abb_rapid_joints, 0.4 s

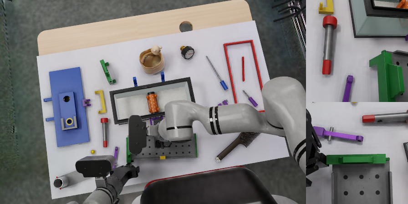R joints 59 120 -158 -70 51 58 2, 215 15 44, 2 15 -99, 99 -14 0, 3. L joints 19 -100 152 105 0 -41 -52, 133 115 46, 31 -31 -90, -12 -95 29, 0. Camera 155 35 984, 18 -3 -98, -17 -98 0
T_ROB_R: MoveAbsJ [58.8,119.6,-157.6,-69.6,51.1,58.5,1.8], vmax, fine, tool0;
T_ROB_R: g_MoveTo 2.9;
T_ROB_L: MoveAbsJ [19.4,-100.1,152.0,105.5,0.2,-41.2,-51.6], vmax, fine, tool0;
T_ROB_L: g_MoveTo 0.0;

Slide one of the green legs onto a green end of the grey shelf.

T_ROB_R: g_MoveTo 0.0;
T_ROB_L: MoveAbsJ [18.0,-100.5,151.5,105.2,-0.8,-42.0,-51.6], vmax, fine, tool0;
